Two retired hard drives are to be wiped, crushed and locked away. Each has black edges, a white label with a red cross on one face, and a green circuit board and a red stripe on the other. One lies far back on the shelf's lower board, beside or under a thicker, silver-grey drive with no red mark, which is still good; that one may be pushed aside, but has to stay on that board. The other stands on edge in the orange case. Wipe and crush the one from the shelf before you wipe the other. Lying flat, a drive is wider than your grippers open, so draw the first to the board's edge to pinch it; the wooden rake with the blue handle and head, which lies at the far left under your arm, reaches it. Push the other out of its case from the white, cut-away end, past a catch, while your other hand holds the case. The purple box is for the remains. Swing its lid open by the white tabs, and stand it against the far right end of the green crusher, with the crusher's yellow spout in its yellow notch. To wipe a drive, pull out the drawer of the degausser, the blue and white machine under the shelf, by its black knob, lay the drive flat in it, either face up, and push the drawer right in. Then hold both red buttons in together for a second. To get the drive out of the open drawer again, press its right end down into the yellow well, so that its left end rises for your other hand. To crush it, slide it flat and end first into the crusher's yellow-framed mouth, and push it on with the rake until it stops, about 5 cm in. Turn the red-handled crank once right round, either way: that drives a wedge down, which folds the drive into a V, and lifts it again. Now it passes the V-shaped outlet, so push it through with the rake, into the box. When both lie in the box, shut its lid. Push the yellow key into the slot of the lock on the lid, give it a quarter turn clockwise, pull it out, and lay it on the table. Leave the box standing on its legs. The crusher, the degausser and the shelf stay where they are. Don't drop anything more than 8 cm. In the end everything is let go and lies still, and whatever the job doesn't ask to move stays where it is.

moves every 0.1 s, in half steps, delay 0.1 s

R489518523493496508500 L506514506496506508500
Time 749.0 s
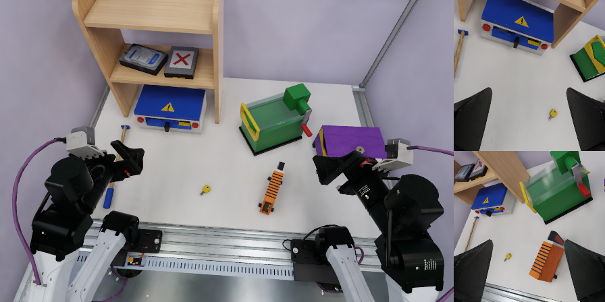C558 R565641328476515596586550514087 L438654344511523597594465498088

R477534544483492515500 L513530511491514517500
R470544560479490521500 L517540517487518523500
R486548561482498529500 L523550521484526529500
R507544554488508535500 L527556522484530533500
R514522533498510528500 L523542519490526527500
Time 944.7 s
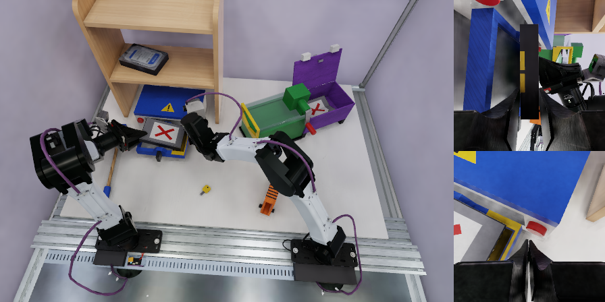C558 R474709399468544584594501535000 L431698390567523570527404506020

L498508498
L498508498
L498508498
L498508498
L498506498
L498506498
L498506500
L498506498
L498506498
L500506500
L500506498
L500506498
L500504498
L500504498
L502504498
L500504498
L500504498500500500514
L500504498500500500514
L500504498500500500513
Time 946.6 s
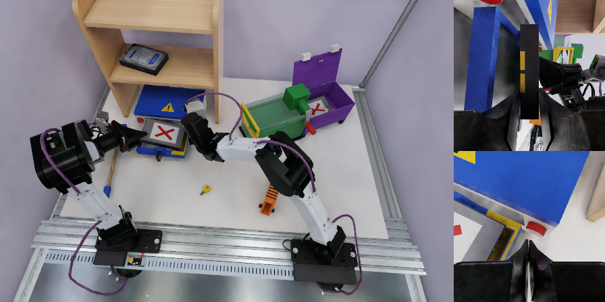C558 R474709399469544584594501535000 L431699390566525571527404509026

L504490502506504498500
L502484504510506497500
L502482504510506497500
L502482504510506497500
L501482482508506498500
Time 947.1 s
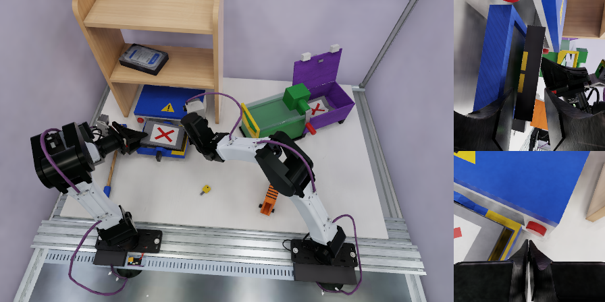C558 R474709399469544584594501535000 L431701389565527571527404511033

L498486460506506498500
L496490440
L493492424
L499492422505502510500
L505498424505504518500
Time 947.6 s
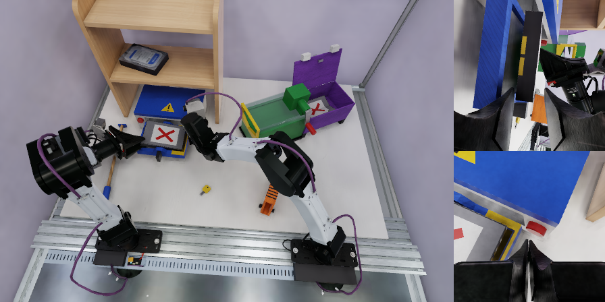C558 R474709399469544584594501535000 L429700383565525572527404508033

L512506429508504532500
L512514435509504542500
L510524439507502548500
L505532444505498554500
L499538448503496556500
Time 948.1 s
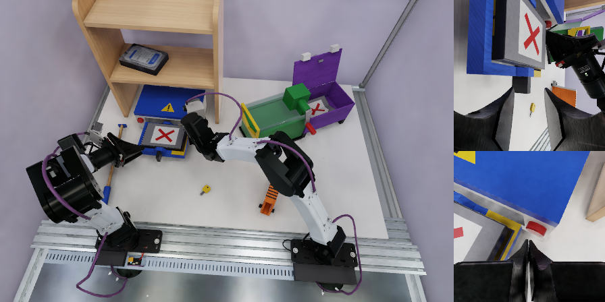C558 R474709399469544584594501535000 L431698373562530573546411497033

L497540450504494558500
L495540458502494558500
L496542464502492558500
L496542474502494558492
L497542480502494558492
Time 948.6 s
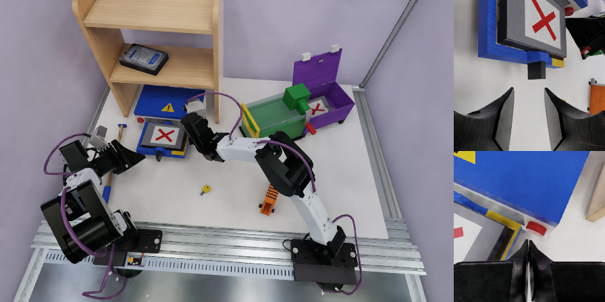C558 R474709399469544584594501535000 L431700366548540578573432490032

L493540488502492558489
L488540495504490560494
L484538505504488560490
L479536515508488562493
L473530522510486560490
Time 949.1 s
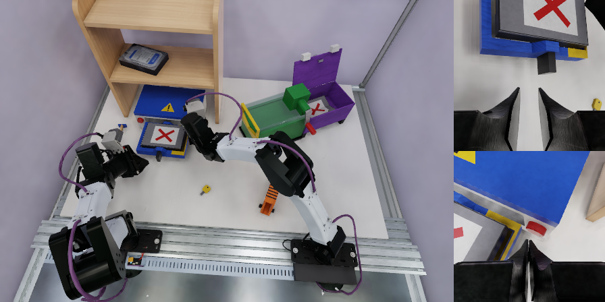C558 R474709399469544584594501535000 L435705365535549580590459485017

L467524524512484557494
L465516522511484551500
L465510524513484549493
L467508524513484547494
L469510524513486547500
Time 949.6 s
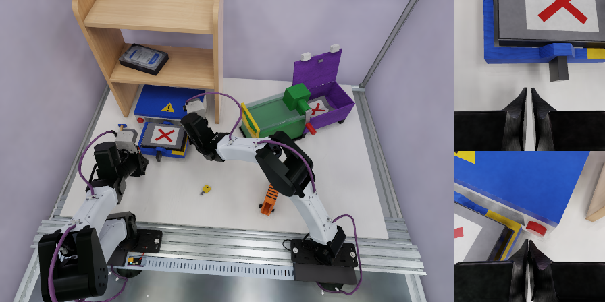C558 R474709399469544584594501535000 L435709368521552583598485484001

L469508518510486537500
L467502512508486526500
L468502506505486518500
L476502501503490512500
L480500501503492512500
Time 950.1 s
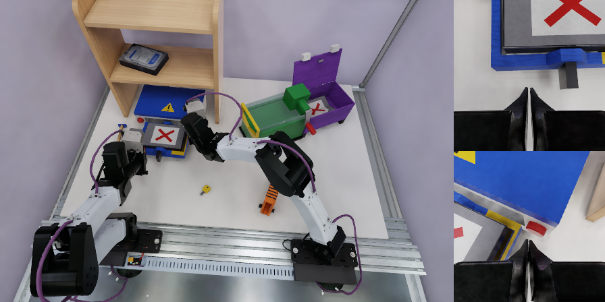C558 R474709399469544584594501535000 L433710370512551585599499486000

L482502501503492510500
L486502501502494508500
L492500500502496504500
L496498500
hold
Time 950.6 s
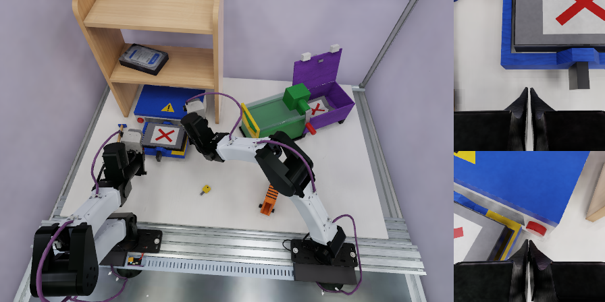C558 R474709399469544584594501535000 L431710370507550586599504490000

hold
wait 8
L505502514
L506504528500502496500
L507502548
L510494564506502494500
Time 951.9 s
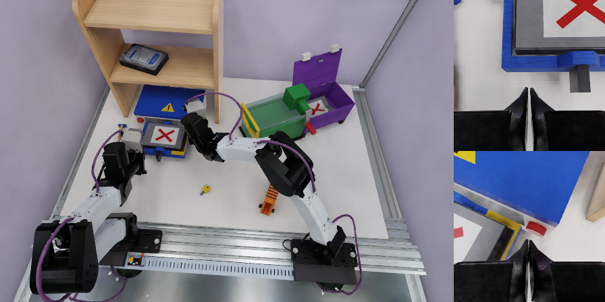C558 R474709399469544584594501535000 L431712371507551586599504489000

L512472593514500495500
L513452617520500497500
L512446603522500497500
L508450602520498497500
L509448610522496499500
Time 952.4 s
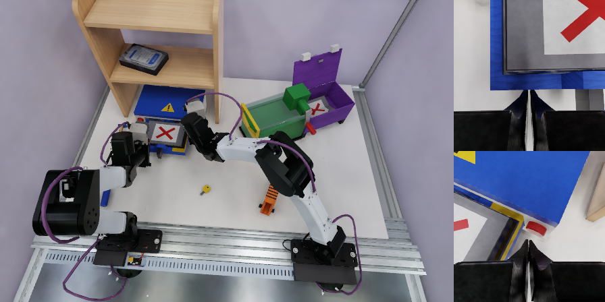C558 R474709399469544584594501535000 L432717381510557582599502487000

L508446602522496499500
L509446612522496499500
L509446614522496499500
L506446602520496497500
L506448600522496499500
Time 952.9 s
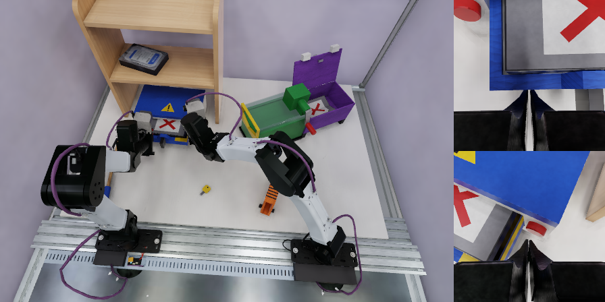C558 R474709399469544584594501535000 L434717393510557582599502487000

L505448590520496499500
L505450590520496499500
L505450590520496499500
L505452584518496499500
L505450582518496499500
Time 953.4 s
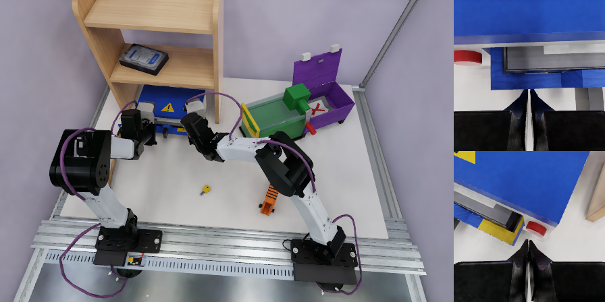C558 R474709399469544584594501535000 L435717403511556582599502486000

L504452570518494497500
L503452556518494497500
L503452544518494499500
L502454540518496499500
L502454540518496499500
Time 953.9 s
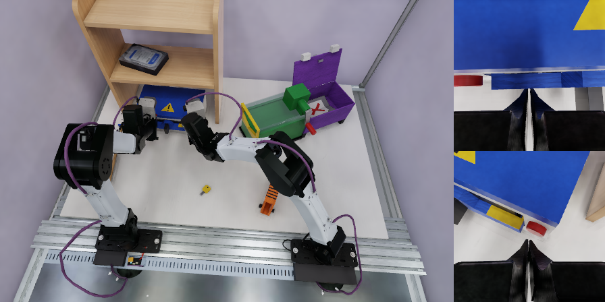C558 R474709399469544584594501535000 L435717408510555583599501487000

L500456538516496499500
L498462508514498499500
L497466480514498499500
L484464463516500499500
L473464448516500499500
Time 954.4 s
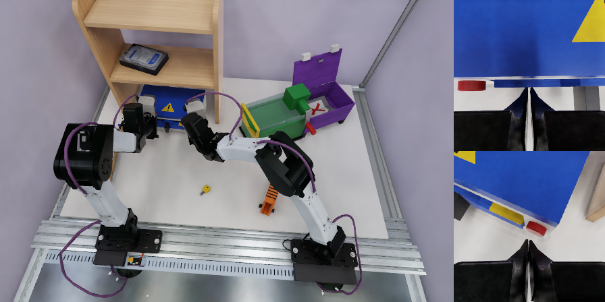C558 R474709399469544584594501535000 L435713409509552585599502488000

L455482453508500500500
L448510461
L450526469492502500500
L464530470490506501500
L480530469490508501500
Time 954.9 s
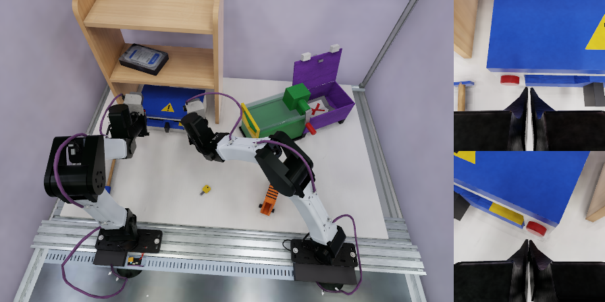C558 R474709399469544584594501535000 L427705408507541591600502492000

L484532473490508501500
L487532479490506501500
L487532483490506501500
L485532485488504501500
L485532489488504501500
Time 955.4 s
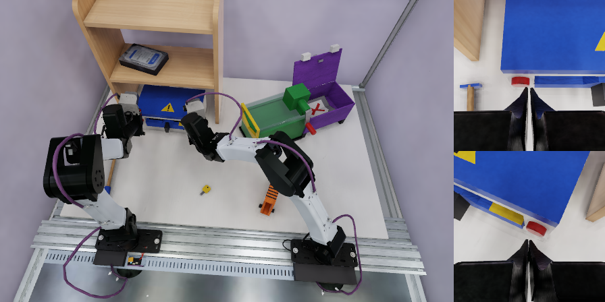C558 R474709399469544584594501535000 L424704408508540591600502490000

L485528491490504501500
L489530487488504501500
L493532482488504501500
L495532480488504501500
L495532480488504501500
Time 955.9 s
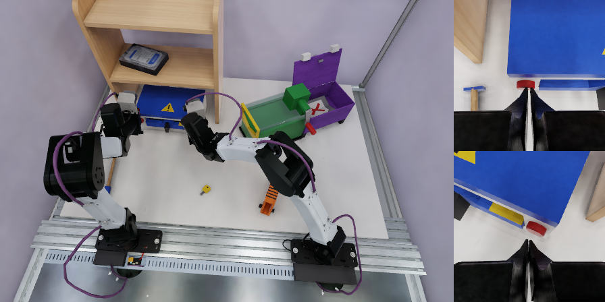C558 R474709399469544584594501535000 L423704409508539592600502490000

L495532480488504501500
L495532480488504501500
L497532480488502501500
L501528482488502501500
L503524484490502501500
L503520486492502498500
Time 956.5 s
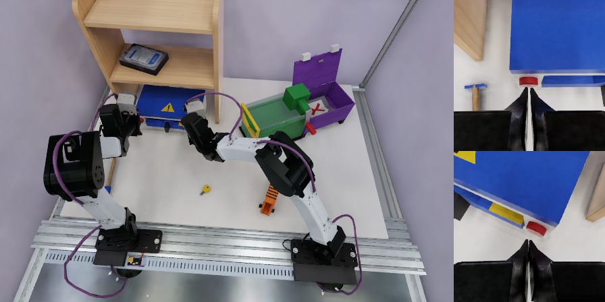C558 R474709399469544584594501535000 L422705408509541591599502489000

L501514490
L502510492
L500508494
L502506494
L500504496
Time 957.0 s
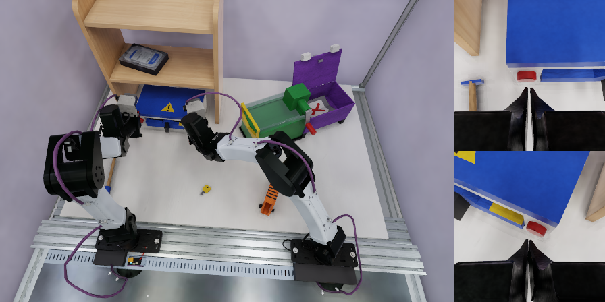C558 R474709399469544584594501535000 L422707407510544589599502488000

hold
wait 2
R502500506 L500498508
R505500514 L501498514
R505500512 L501498514
R505498518 L501492520502498502500
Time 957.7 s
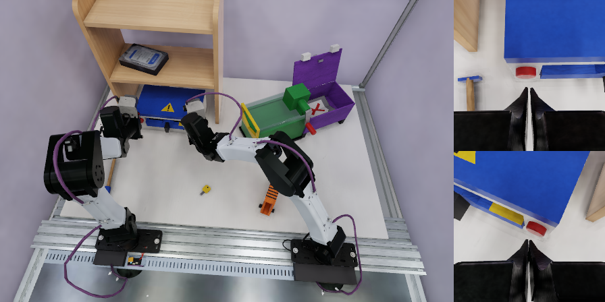C558 R474709399469544584594501535000 L423709406510546588599501488000

R507498522 L500482526
R505498522 L500478530506498502500
R505500524 L496476534506496502500
R505504522 L498476536506496502500
R505506520 L498476534506496504500
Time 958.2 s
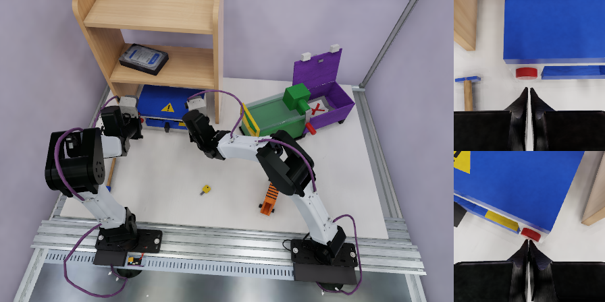C558 R475707401469543585594502534000 L422710408510547588599501488000

R505508520 L500478528504498504500
R507510520 L501478524
R507508520 L503478522
R507508520 L503478520
R507508520 L503480520506498502500
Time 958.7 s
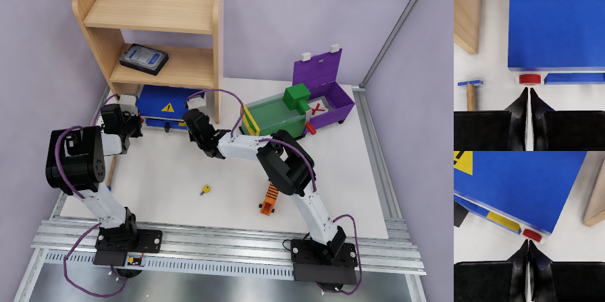C558 R475707402468544584594502535000 L422710409509547588599501489000

R507508518 L503482518506498502500
R507510512 L503484514
R506508508 L503486512
R506506508 L503486510
R508502506 L503486510506502500500
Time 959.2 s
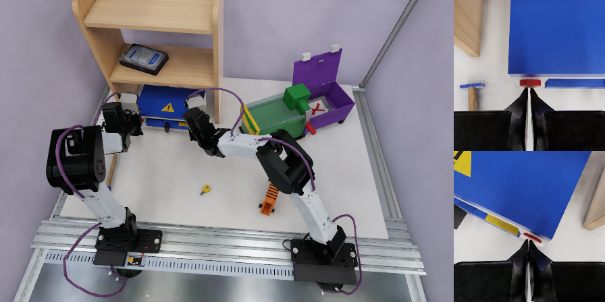C558 R474708403467544583593502536000 L422710410508547588599503490000

R508502506 L503486510506502500500
R506500506 L502486508
R506500506 L502488506
R508500506 L502490506
R506500506 L502490506
R506500506 L502490506
R506500506 L502490506
R506500506 L502492504
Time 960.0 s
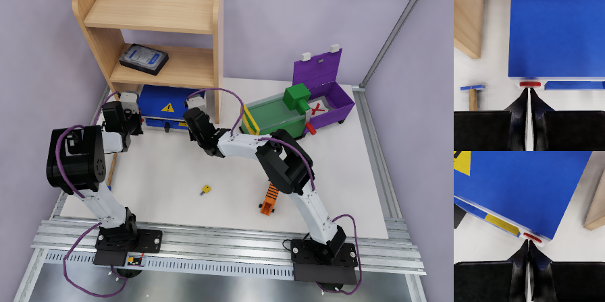C558 R474708403467544583593501536000 L422709411508546588599503490000

R508500506 L500494504
R506500506 L500494502
R506500506 L500496502
R506500506 L500496502
R506500506 L500496502
R506500506 L500496502
R506500506 L500496502
R506500506 L500496502
R506500506 L500496502
R505498476502500498500 L498496474
R503496446 L497496444
R502496438 L498498436
R508478427498488496500 L513498419492500500500
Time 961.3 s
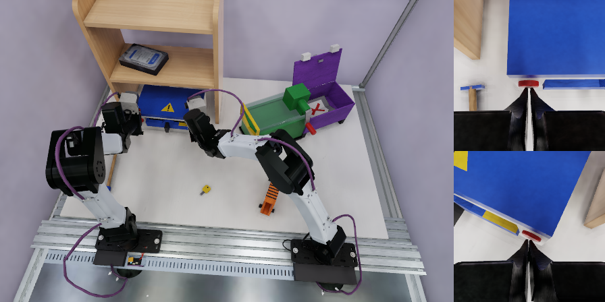C558 R476711402468546583593500536000 L423707409509544589599503489000

R502438428498478500500 L529510412482498501500
R493412420496466504500 L539534391468496500500
R491404416494458504500 L560556392454494501515
R495422412488454499500 L564570400444492501515
R498452408484452493500 L561578412438488504514
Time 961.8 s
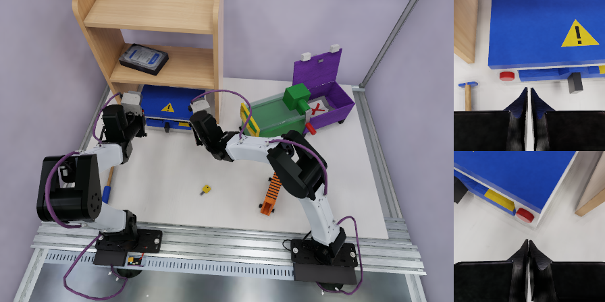C558 R479703395461546580590499544000 L432696402513539591599504484008

R499480422483462491500 L528576426444486505500
R506492428483468491500 L509558453454484507529
R506494432485470491500 L498550468460484508529
R506490430486472493500 L503546478462486508522
R504480434488474495500 L507552478462488508500
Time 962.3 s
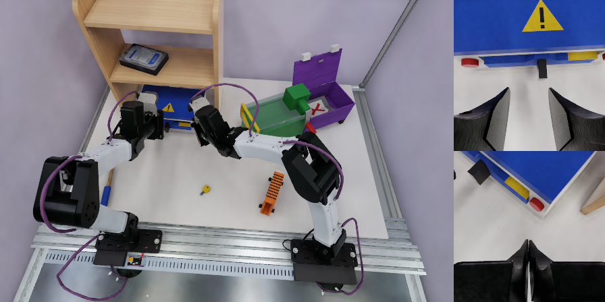C558 R481699389451552570582498558000 L443698398513552584599500484044

R502476438490476499500 L498560472462488508500
R500480442490478499500 L490562467465488510500
R503486444490480497500 L488558467467490510500
R501488444490482497500 L488554467469490510500
R501488444490482497500 L490552469471492510500
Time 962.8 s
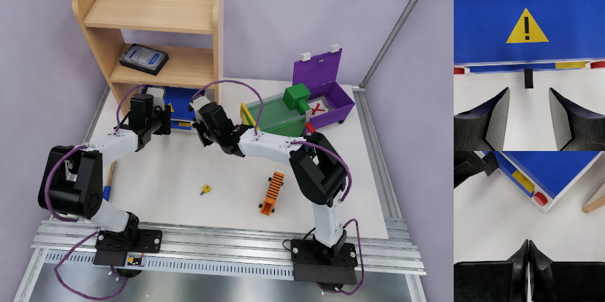C558 R482696387447554565577498564000 L448698401513557581599499485044

R501482444492482498500 L490552469471492512500
R499480448492484500500 L486552467471492512500
R499482452494488500500 L480552463473492512500
R497488454494490500500 L476552461475492512500
R497492456492490500500 L473552460475492512500
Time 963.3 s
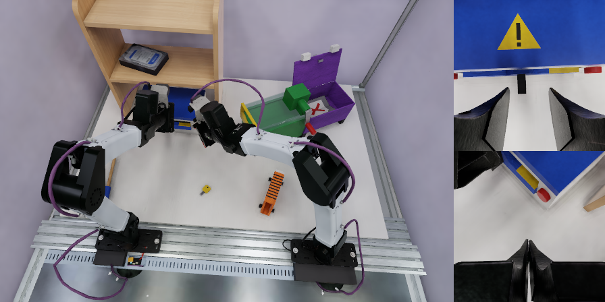C558 R482695386445556563575498567000 L451698403513559580599499485044

R497492456492490500500 L473552460475492510500
R497490456494490500500 L473552460475492510500
R498490460494492502500 L476548461477494509500
R496492470496494502500 L480542467480494507500
R493498482 L484534473484496505500
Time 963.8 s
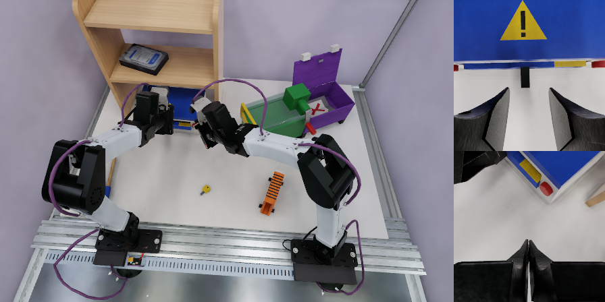C558 R484694383444557560573500568000 L449701401510563577599501487044

R491506489 L489526479488498505500
R491512491 L493518484492500502500
R496510496 L497512490
R498508500 L500508494
R500508502
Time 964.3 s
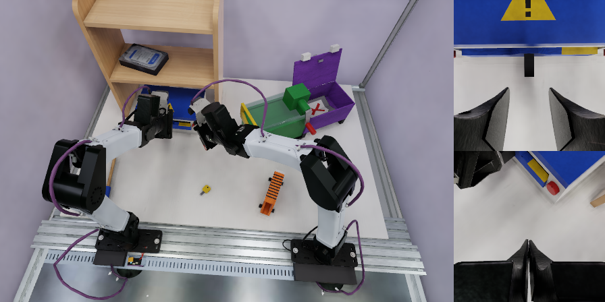C558 R483693381442557559572500570000 L448704397507568573599502488044

R500508504
R502508504 L502496504
R502508504 L502496504
R500508504 L502496504
R500506504 L502496504
R500506502 L500496504
R500506502 L500496504
R500506502 L500496504
R500506502 L500496504
R500504502 L500496504
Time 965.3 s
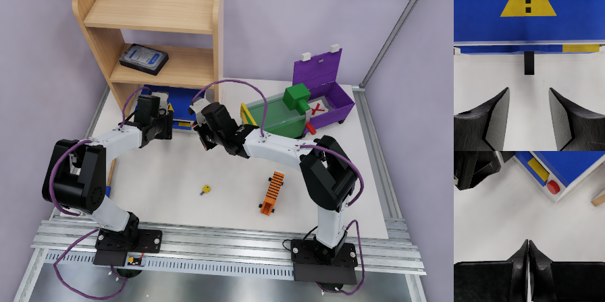C558 R483693380443557559572501569000 L447705397507568573599502488044

hold
hold
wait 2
L503512516
L504526532504500500500
L507540548504500500494
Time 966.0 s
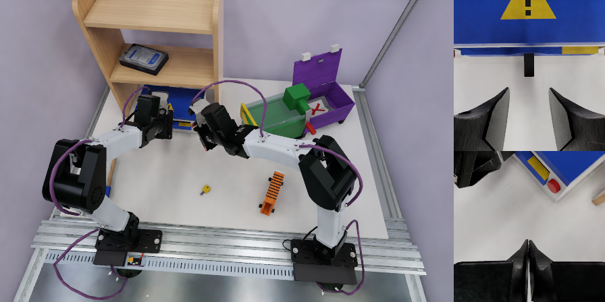C558 R483694380443557558572501569000 L448706398507568573599502488044

L507540556506500500494
L507516548510500497495
L504490540512500497500
L504468534514500497462
L504468530512500497462
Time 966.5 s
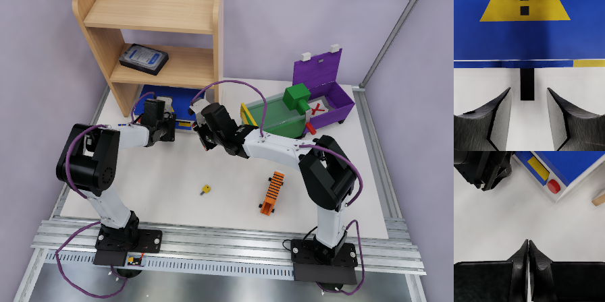C558 R483694380443557559572501569000 L448715402507570571599502488033

L503472524510500497475
L505472524510500497490
L505472524508500498490
L505472522508500498490
L502474492508500498490
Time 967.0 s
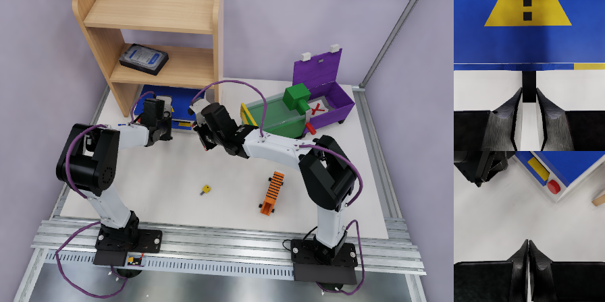C558 R482694381443557559572501569000 L448715402506570571599503489012

L498474464510500497490
L494476434510500497490
L492478408510500497490
L490476402510500499490
L488476407510498499490
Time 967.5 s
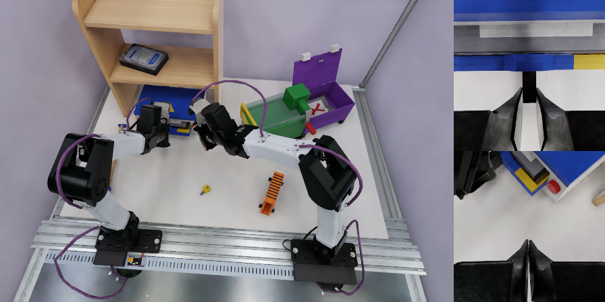C558 R482694381443557559572501569000 L447715393508571570599501488012

R475496514498494494500 L491476416512498499490
R448494529493488490500 L491476424512498501490
R436490536491486489500 L492476442512496501490
R428494534489480485500 L494476462514496501490
R433504524485476479500 L495476476514496499490
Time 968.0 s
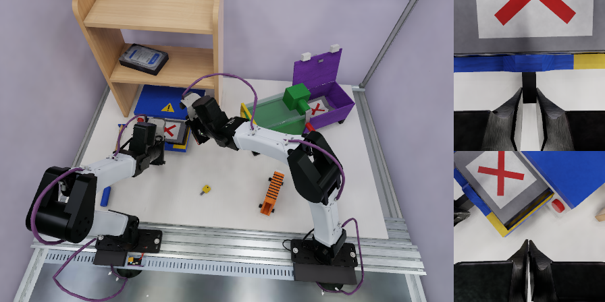C558 R475693386442559556570501571000 L445715375508572569599501487012

R443506516485476479500 L497474490516496499490
R450524505482474475500 L497474488516496499490
R461542488478472471500 L495474486516496499490
R477556483482476475500 L498474492516496499490
R493570476487482481500 L498474502516496499490
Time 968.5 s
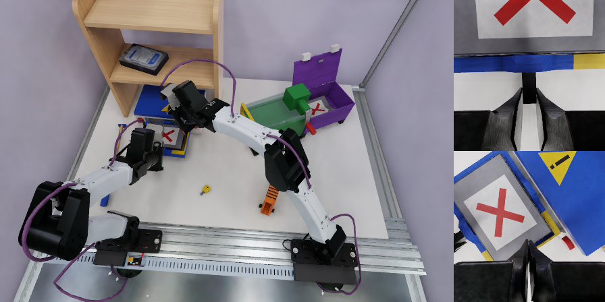C558 R461694394440566546562501579000 L445715370509572568599501486012

R512560465489488483500 L499474512516494499532
R506530474493490490500 L499474516518494499532
R497502482498492496500 L499476516516496499528
R495496484500492498500
R495494484500492498500 L495522484492498504500
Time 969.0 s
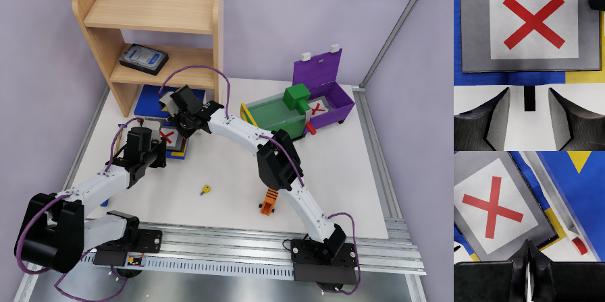C558 R462703392444572540559501581000 L445709373509564576599500488043

R495496486500494498500 L497526480490498505500
R497496486500494498500 L497526480490498503500
R499496488 L494498470490498501500
R502496494 L492468462490498497500
R504496498 L493440454490498495500
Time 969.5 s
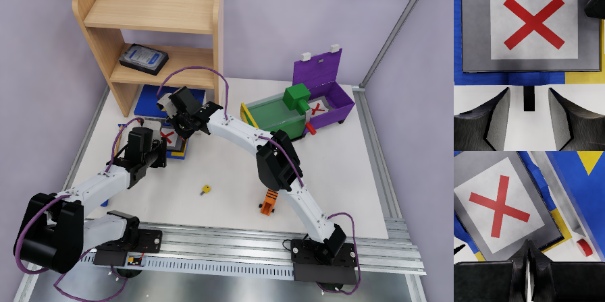C558 R461703391443572539556501583000 L445709372508565576599502488043

R504494500 L496436468496498494500
R504492502 L501428486493498488500
R502492502 L504436494489498483500
R502492502 L506424500487498477500
R502494502 L506434502491498479500
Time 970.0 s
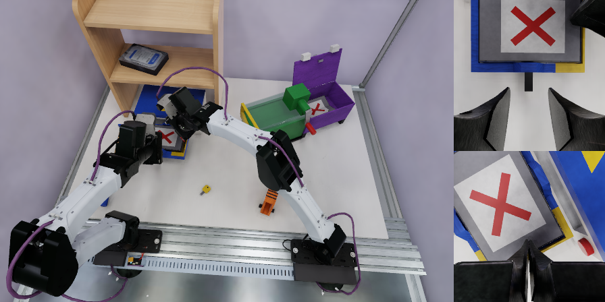C558 R462703390443573538556501583000 L445695370510564576599497490043

R502492502 L508436507490498469500
R502494502 L513442509490498461500
R502494502 L509458519489496449500
R502494502 L514474525494496442500
R502494502 L514492525496498436500
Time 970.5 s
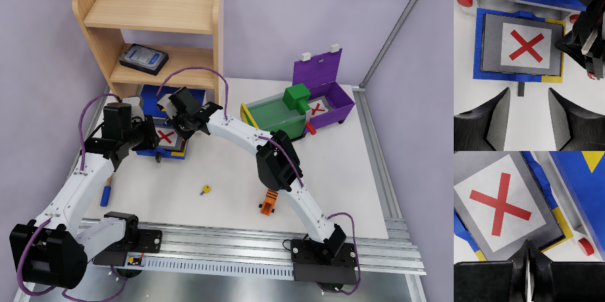C558 R462703390443573538556501583000 L444683374517563575597478497043

R502494500 L516496527500500434500
R502494500 L512494527504502434500
R500494500 L509492523506504434500
R500494502 L503486518510506433500
R498494502 L497478514512508433500
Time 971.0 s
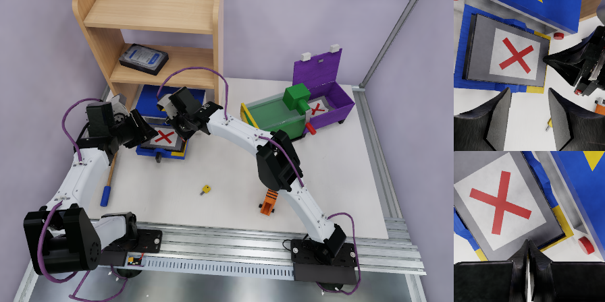C558 R462703390443573538556501583000 L442684380533556576584445504043

R498494502 L492474504514510433500
R498494502 L488468497514512433500
R498494502 L487496485516516439500
R498494502 L489520477515518445500
R498496502 L497528476513518457500
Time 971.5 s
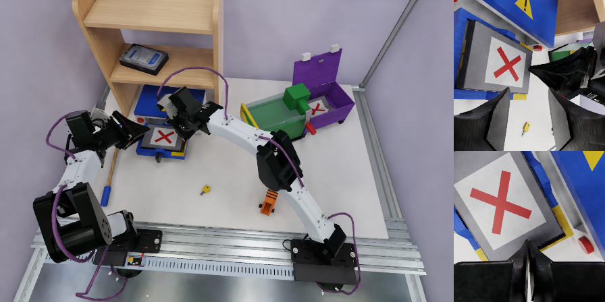C558 R462703390443573538556501583000 L435684382547538580558419504043

L503526478514518469506
L503514484519516479506
L501516486519514485505
L499518486513512487500
L501514486513510489500
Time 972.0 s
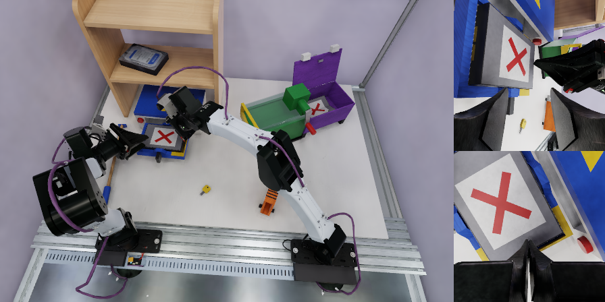C558 R462702390443573538556501583000 L434693379555527579543410501048

L499506486511510491500
L501508484509508491500
L501508486507508492500
L501510484507508492500
L501512484506508492500
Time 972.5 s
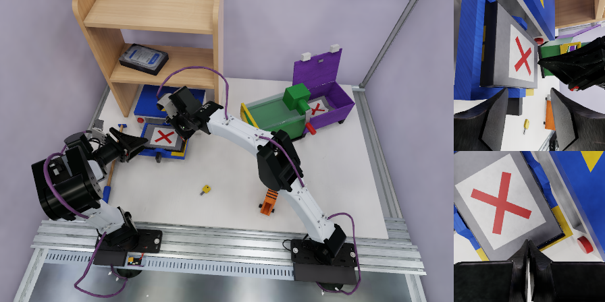C558 R462702390443573538556501583000 L433696379557522579540408497048

L501506484506508494500
L503500484506508494500
L505496484504506496500
L505498484504506496500
L505500484502506494500
